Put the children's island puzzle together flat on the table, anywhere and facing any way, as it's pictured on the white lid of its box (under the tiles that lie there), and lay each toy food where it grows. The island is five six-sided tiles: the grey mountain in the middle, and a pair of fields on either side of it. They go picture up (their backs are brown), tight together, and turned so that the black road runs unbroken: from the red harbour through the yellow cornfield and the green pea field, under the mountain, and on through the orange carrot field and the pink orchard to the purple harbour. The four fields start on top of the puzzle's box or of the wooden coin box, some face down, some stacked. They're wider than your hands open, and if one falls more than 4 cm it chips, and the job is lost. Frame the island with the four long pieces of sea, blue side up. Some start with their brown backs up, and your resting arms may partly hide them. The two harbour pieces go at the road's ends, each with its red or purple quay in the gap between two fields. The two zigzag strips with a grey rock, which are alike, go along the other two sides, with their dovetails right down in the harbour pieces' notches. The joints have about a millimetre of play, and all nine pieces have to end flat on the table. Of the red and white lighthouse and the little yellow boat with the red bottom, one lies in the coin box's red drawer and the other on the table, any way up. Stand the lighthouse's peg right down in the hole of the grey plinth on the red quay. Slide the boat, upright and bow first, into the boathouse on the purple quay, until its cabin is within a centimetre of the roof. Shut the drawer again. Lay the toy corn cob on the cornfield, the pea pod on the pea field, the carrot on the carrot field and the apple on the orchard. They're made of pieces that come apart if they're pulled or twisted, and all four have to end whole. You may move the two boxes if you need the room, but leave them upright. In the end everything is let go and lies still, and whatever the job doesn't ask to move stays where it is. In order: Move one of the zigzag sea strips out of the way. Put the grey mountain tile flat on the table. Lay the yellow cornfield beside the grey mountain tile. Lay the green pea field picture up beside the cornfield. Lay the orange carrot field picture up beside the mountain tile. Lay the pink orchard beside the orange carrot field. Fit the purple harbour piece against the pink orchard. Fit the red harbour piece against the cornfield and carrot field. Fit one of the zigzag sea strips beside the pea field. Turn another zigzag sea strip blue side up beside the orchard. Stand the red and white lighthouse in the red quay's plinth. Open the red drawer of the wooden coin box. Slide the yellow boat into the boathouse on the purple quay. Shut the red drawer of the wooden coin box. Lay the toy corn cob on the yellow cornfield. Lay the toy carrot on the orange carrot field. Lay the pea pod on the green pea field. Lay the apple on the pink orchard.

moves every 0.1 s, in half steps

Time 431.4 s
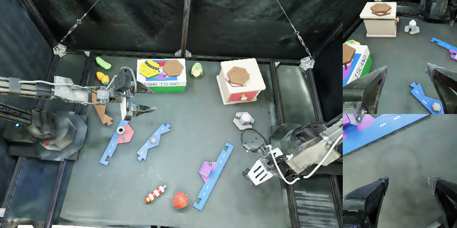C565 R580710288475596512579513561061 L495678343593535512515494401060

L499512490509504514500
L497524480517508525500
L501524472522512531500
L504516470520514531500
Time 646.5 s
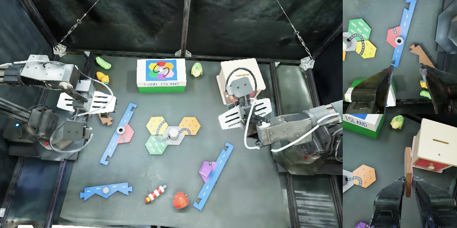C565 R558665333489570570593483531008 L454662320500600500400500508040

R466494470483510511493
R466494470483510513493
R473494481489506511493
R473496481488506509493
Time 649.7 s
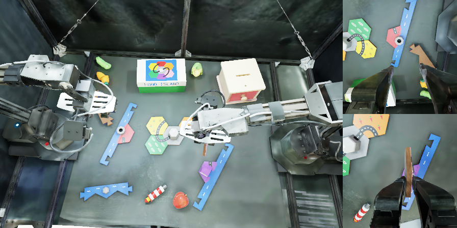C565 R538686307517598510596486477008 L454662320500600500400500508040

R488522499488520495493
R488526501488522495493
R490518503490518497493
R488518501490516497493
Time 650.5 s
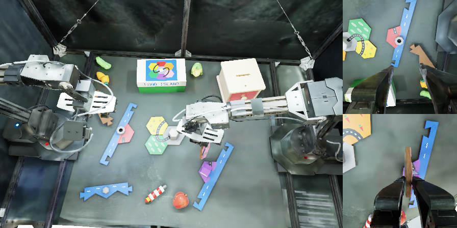C565 R539697307529595492587471461008 L454662320500600500400500508040

R488516501492514496493
R490514501492514496493
R490512501492514498493
R490512501494512498493
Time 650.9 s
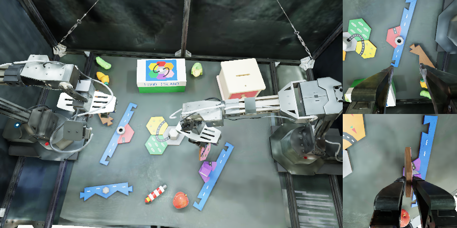C565 R539700307532594485583465456008 L454662320500600500400500508040

R488510501494512498493
R490506503496508500493
R488502503498506502493
R488502503
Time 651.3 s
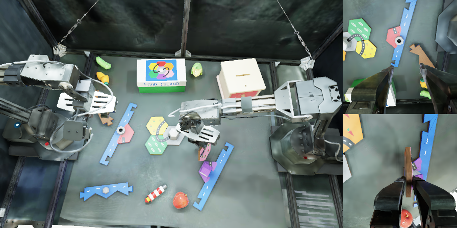C565 R539702307533593482580462454008 L454662320500600500400500508040

R490506501
R488504501
R492506502
R492506502
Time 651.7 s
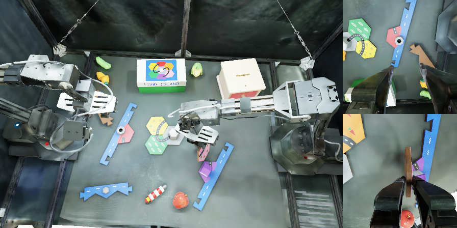C565 R538703307532593482580463454008 L454662320500600500400500508040

R494508500
R496506500
R496506500
R496508500
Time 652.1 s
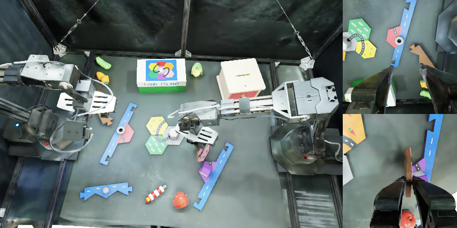C565 R538705307532593482580463453008 L454662320500600500400500508040

R496506500
R496504500
R496504500
R496508500
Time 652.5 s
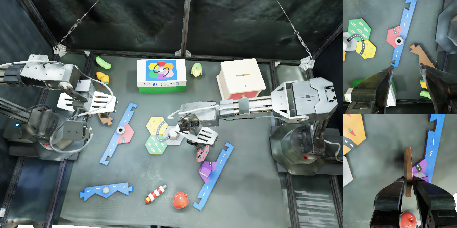C565 R538706307532593482580463453008 L454662320500600500400500508040

R496506500
R496502500
R496500500
R496498500
R496498500
R496498500
R496498500
hold
R498500502500500500514
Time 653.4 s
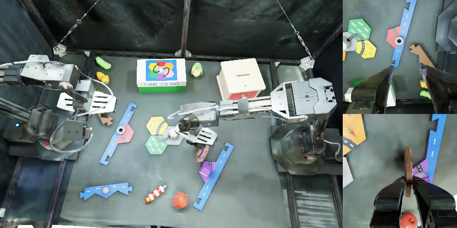C565 R538707307532593482580463453008 L454662320500600500400500508040

R498500502500500500513
R498498502500500502510
hold
hold
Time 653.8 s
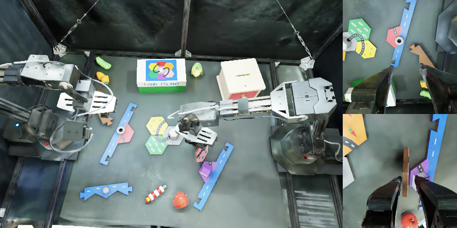C565 R537707307532593482580463453019 L454662320500600500400500508040

hold
R490504505500500500507
R481510511500500500507
R479510513
R481514515500498500508
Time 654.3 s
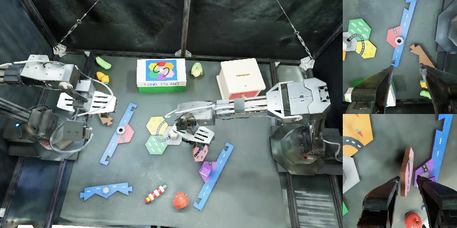C565 R535708308532593481580463452027 L454662320500600500400500508040

R479516513500498500508
R481518511500500500505
R483518511
R485516511
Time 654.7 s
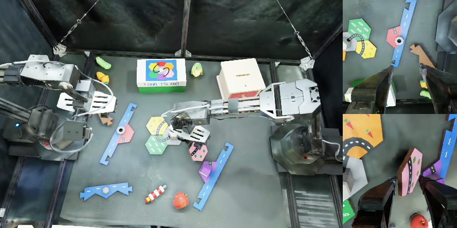C565 R532712310532593481579463452033 L454662320500600500400500508040

R484516509
R486514509
R490508505
R488508507
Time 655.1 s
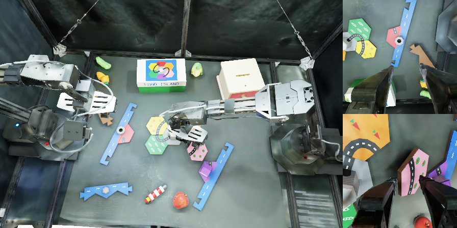C565 R531714311532593481579462452033 L454662320500600500400500508040

R486508507
R486508507
R488508507
R488506507
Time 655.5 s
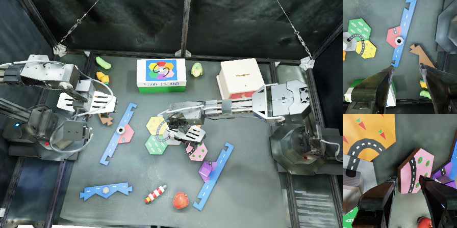C565 R529716312532593481579462452033 L454662320500600500400500508040

R488506507
R488502507
R490500507
R490498507
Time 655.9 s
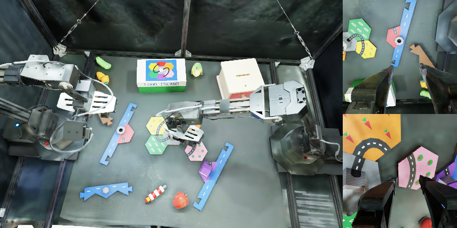C565 R528716312532593481579463452033 L454662320500600500400500508040

R490496507
R488498507
R488498507
R488498507
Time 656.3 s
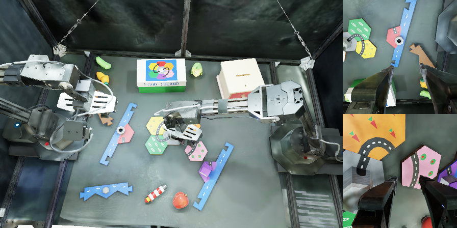C565 R526717313532593481579463452033 L454662320500600500400500508040

R490498509
R490496509
R490496507
R492498504
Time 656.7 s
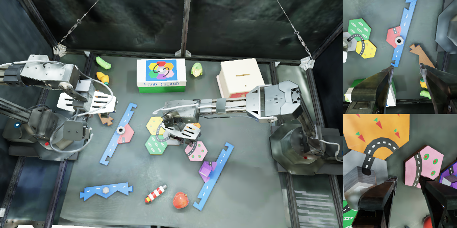C565 R525716314532593481579463452033 L454662320500600500400500508040

R494498504
R496498502
R496498502
R496498502
R496498502
hold
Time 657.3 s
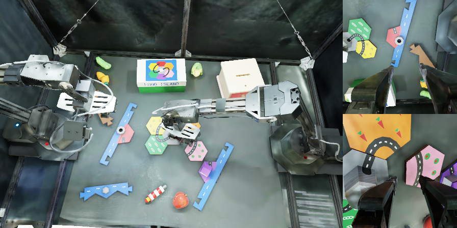C565 R525716314532593481580463452033 L454662320500600500400500508040

hold
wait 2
R500480502500498500500
R500460502
R504456500496484508500
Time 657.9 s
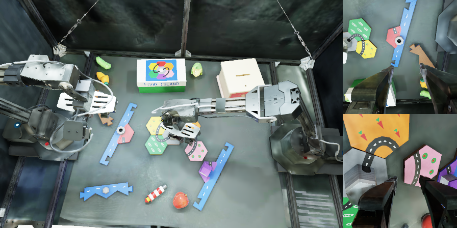C565 R525714314533593481581462455033 L454662320500600500400500508040

R506458496493470514500
R510464491491464519500
R515472485491462519500
R517476483491462519505
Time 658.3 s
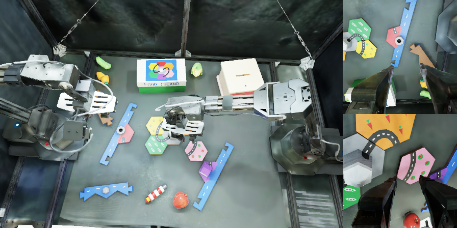C565 R527710314528594482592468475034 L454662320500600500400500508040

R517480481491462519505
R517484479491460519500
R517486477491462517500
R513488479495474510500
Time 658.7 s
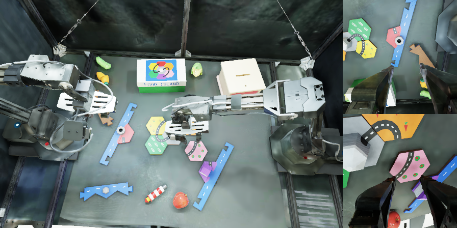C565 R529709313523596483597477498037 L454662320500600500400500508040

R509486480495476510500
R511488479493474512500
R511488481493474512500
R511488481495476512500
